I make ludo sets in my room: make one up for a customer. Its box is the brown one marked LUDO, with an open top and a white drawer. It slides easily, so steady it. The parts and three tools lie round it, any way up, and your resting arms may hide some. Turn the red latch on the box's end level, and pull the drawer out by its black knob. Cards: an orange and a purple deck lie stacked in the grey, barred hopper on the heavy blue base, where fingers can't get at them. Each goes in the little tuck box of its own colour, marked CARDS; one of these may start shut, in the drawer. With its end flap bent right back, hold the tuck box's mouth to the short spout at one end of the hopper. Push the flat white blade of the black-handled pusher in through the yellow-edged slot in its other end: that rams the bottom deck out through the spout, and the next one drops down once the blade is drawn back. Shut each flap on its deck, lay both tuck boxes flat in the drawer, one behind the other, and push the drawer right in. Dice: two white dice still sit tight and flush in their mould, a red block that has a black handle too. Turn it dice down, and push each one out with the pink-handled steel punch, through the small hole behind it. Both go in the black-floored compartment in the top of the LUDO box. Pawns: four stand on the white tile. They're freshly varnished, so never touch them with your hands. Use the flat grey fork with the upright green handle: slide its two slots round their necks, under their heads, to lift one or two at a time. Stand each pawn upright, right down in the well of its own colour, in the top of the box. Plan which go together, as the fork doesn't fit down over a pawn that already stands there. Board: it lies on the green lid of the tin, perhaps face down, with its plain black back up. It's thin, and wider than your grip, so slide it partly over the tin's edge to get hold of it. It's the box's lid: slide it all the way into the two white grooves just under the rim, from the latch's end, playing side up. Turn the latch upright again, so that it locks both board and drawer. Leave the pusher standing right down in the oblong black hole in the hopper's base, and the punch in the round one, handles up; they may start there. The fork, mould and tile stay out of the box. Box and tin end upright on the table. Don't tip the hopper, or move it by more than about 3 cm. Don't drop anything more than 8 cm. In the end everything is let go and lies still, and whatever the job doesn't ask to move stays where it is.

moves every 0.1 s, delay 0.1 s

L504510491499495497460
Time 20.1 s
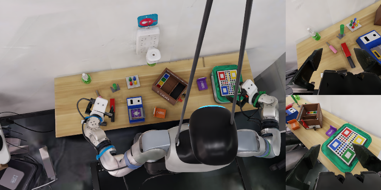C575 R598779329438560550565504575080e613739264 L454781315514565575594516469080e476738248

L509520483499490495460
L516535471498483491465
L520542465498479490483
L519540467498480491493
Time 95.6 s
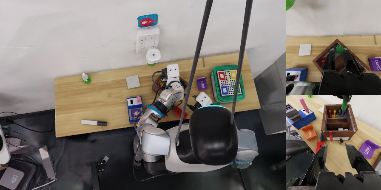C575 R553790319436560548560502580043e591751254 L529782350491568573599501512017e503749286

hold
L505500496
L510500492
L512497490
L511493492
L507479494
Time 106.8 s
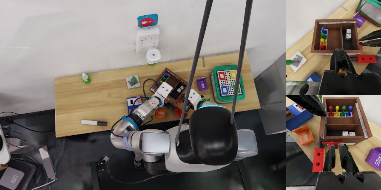C575 R546795323440566545560501580016e587753262 L525789329546568557578500437000e478742274

R530492512493490490500 L497506495
R522503513491495487500 L497506494
R511513507489502487500 L497506495
R498518502490506488500 L497506495
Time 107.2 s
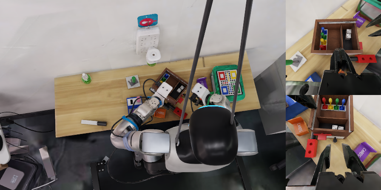C575 R555794326446576535555500584026e592752269 L525789329546568557578500437000e478742274

R494518502491507488500 L497506495
R496513501495505492500 L497506495
R499506501498502495500 L497506495
R501501502 L497506495
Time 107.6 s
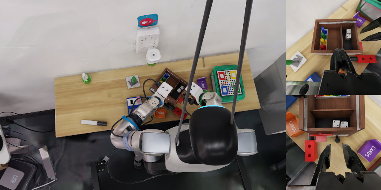C575 R552799326456585530561503579026e587752274 L525789329546568557578500437000e478742274

R500499503 L497506495
R498498503 L497506495
R498498503 L497506495
R499498503 L497506495
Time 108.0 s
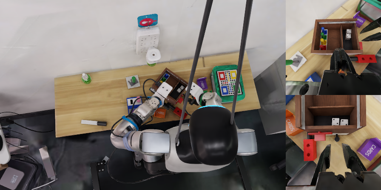C575 R553799326458586530561503579026e587752274 L525789329546568557578500437000e478742274

R499499502 L497506495
L497506495
L497506495
L497506495
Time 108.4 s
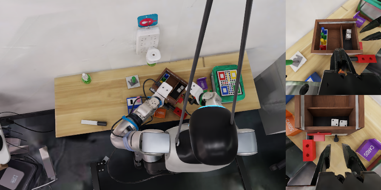C575 R553799327458586530561502580026e587752274 L525789329546568557578500437000e478742274

R497504502 L497506495
R495508504 L497506495
R494510504 L497506495
R494509503500501501500 L497506495
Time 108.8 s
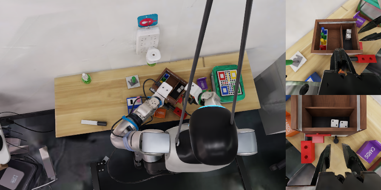C575 R552801328459586530560501580026e586752275 L525789329546568557578500437000e478742274

R497505502 L497506495
R496504502 L497506495
R496504502 L497506495
R495506502 L497506495
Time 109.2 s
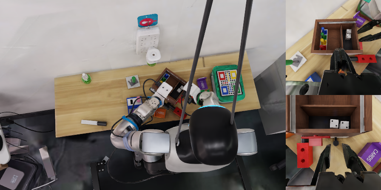C575 R551803329459586531561500580026e584752276 L525789329546568557578500437000e478742274

R495507502 L497506495
R495504501 L497506495
R497502500 L497506495
R498499500 L497506495
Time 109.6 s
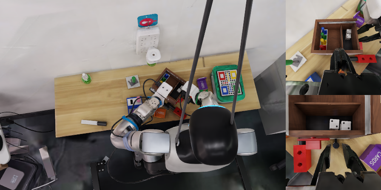C575 R551805329459586531561500580026e583752276 L525789329546568557578500437000e478742274

R498499500 L497506495
R498499500 L497506495
R497499499 L497506495
R498499499 L497506495
L497506495
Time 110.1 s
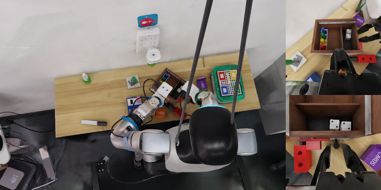C575 R550805329459586531561500579026e583752276 L525789329546568557578500437000e478742274

L497506495
L497506495
R500501500500500500474 L497506495
R500501500500500500474 L497506495
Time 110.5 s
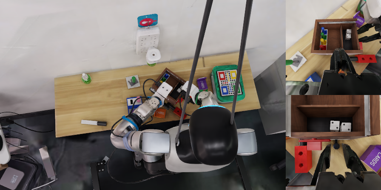C575 R550805330458585532561500579014e583752276 L525789329546568557578500437000e478742274

R500501499500500500486 L497506495
R500501499500500500486 L497506495
R500501499500500500486 L497506495
L497506495
L497506495
L497506495
L497506495
L497506495
L497506495
L497506495
L497506495
R504501496 L497506495
R509500492 L497506495
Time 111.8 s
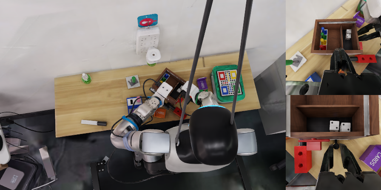C575 R550805330458585532561500579014e584753275 L525789329546568557577500437000e478742274

R517500486 L497506495
R522500482 L497506495
R526500479 L497506495
R528500478 L497506495
